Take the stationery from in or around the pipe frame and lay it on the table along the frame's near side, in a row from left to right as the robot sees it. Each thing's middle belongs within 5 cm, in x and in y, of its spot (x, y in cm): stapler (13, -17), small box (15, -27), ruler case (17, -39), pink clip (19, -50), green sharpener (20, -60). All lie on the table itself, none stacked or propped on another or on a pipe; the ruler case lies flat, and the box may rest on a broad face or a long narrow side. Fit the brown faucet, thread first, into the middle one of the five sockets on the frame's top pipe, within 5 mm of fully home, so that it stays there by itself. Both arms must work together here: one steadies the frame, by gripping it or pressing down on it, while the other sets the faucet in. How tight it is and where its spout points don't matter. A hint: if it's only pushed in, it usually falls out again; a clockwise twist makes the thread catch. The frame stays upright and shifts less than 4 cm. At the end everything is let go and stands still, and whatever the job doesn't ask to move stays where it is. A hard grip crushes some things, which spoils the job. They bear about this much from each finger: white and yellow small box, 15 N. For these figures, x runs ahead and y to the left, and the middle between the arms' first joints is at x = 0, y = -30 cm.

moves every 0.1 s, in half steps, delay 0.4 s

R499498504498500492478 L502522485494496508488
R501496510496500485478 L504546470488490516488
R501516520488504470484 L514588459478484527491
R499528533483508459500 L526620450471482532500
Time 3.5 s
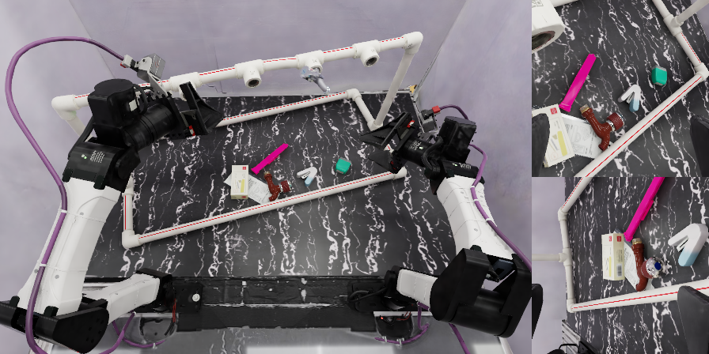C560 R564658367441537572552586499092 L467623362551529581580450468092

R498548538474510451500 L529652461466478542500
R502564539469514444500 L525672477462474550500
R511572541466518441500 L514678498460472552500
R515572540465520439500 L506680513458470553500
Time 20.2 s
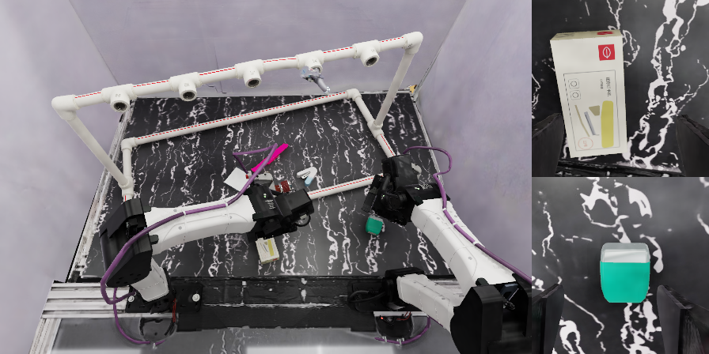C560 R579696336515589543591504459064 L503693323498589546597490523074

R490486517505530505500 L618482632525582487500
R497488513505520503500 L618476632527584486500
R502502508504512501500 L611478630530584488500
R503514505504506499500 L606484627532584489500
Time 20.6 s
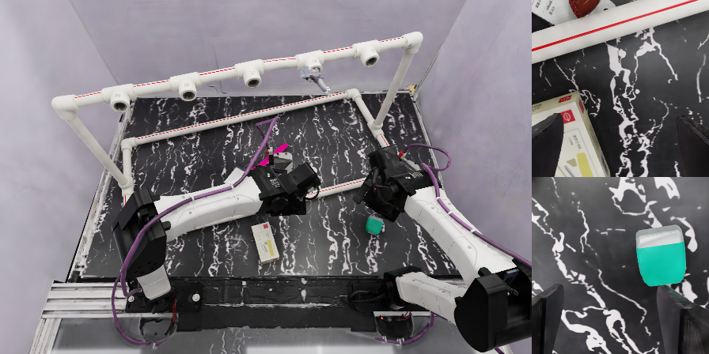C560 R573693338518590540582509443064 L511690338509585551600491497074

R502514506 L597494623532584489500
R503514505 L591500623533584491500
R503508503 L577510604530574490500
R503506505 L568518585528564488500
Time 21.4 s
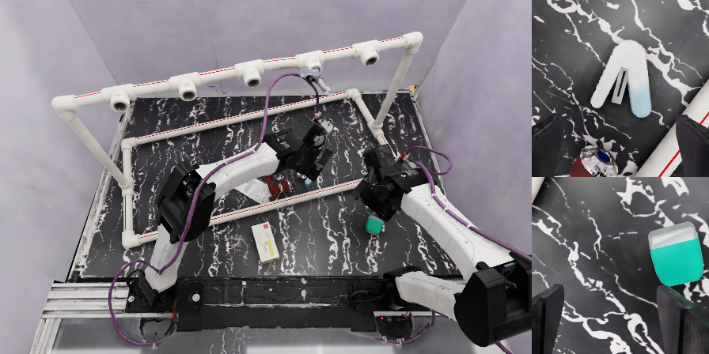C560 R571693340520589540576512436064 L531694374543575550576498436074

R502508501 L523510508501510489500
R502508501 L523504508501510489500
R502506501 L521504509501508489500
R502506501 L520506507501508489500
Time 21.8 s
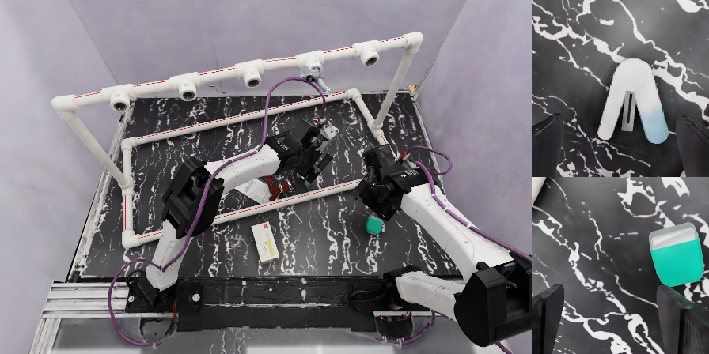C560 R571693340520589540576512436064 L533701376548574546567502426074

R502508499 L520506507501508489500
R502508499 L519506507501508489500
R502506499 L519506507500508492500
R502506499 L519506507500506492500
R502506499 L519504507500506492500
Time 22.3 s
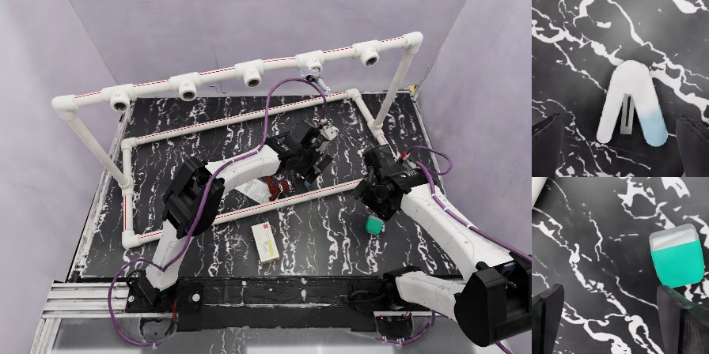C560 R572694340520589541575512435064 L534701376549574546566502425074

R502506499 L519504507500506492500
R502506499 L519504507500506492500
R502506499 L519504507500506492500
R502504501 L519504507499506490500
L517502508502506491500
L515494508502504491500
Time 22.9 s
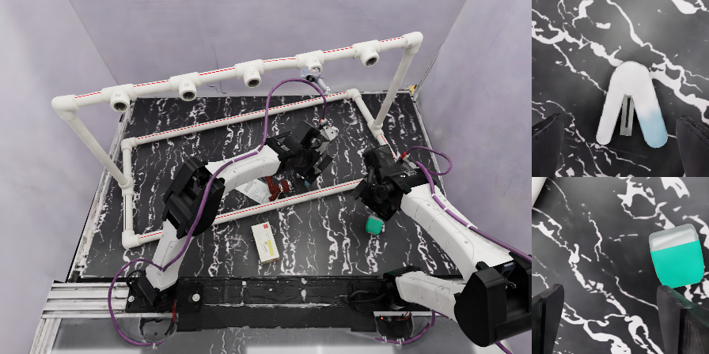C560 R572694340521589541575512435064 L534701376550574546566502425074

L511490510504504493500
L508490508502504493500
L508490508502502493500
L508492508502502493500
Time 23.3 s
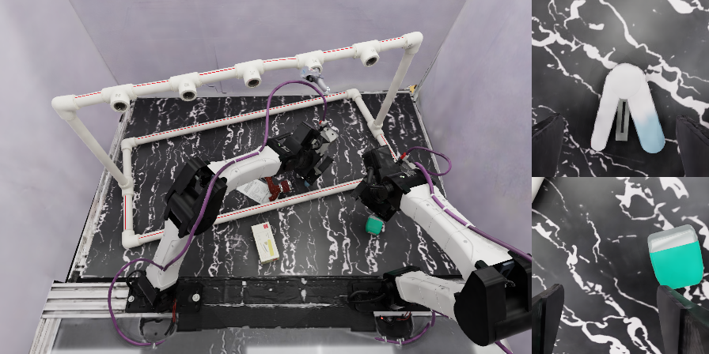C560 R572694340521589540575512435064 L535703376551574544565501424074

L508492508503502495500
L508492506503502495500
L506492507503502495500
L506492507503502495500
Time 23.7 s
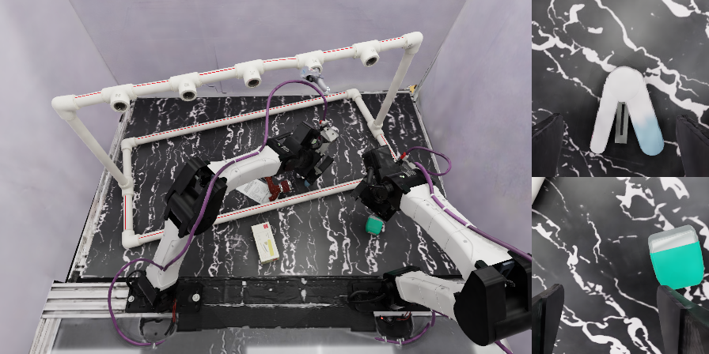C560 R572694340521589540575512435064 L535703376552573544565500424074

L506492507503502495500
L508492506503502495500
L506492507503502495500
L506494507
L505494505
L505494505
L503496505
L503496505
L505496505
L503496503
L503496503
L503496503
L503496503
L503496503
L503496503
L503496503
L502498501
L504504501501498498500
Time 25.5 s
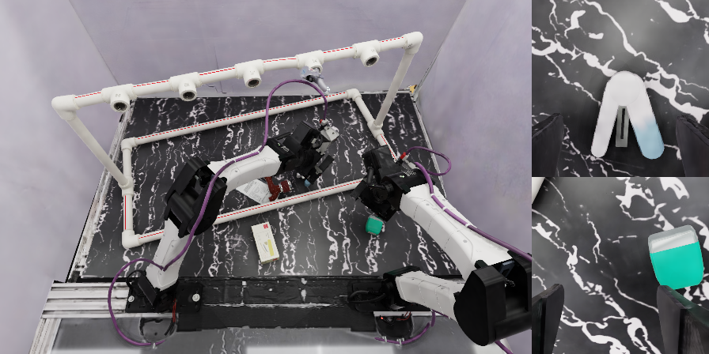C560 R572694340521589540575511435064 L536702377553572545564500423074

L506510500
L508526498502494499500
L507544496501490502500
L505554495501492502500
L503556497499492502500
L503542495500494500500
L507524496
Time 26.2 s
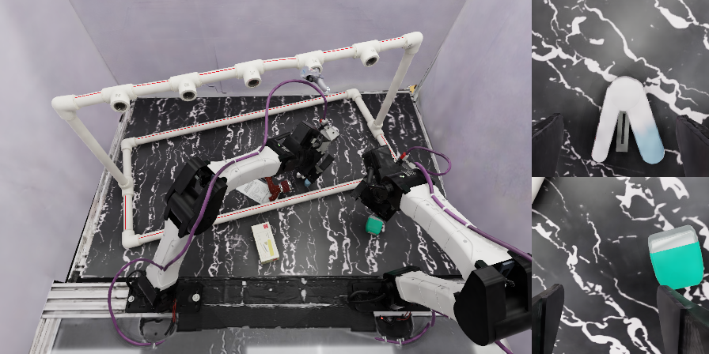C560 R572694340521589540575511435064 L536702378553571546565501424074

L508512498499500496500
L506504500498506494500
L506504498499506496460
L509504494499506496460
